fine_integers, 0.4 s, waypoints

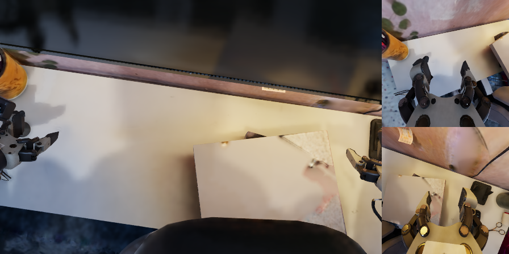R 356 -325 193, 67 33 -66, 34 -93 -13, 70. L 341 361 213, 64 -36 -68, -35 -92 16, 71. Camera 196 32 1031, 21 2 -98, 8 -100 0
35584,-32513,19313,-26235,-3781,-11321,7016,34053,36134,21312,26136,-3796,10732,7073

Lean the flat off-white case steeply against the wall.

35240,-31895,18214,-26130,-4035,-9633,6989,33085,30430,20187,26126,-3047,8898,6955
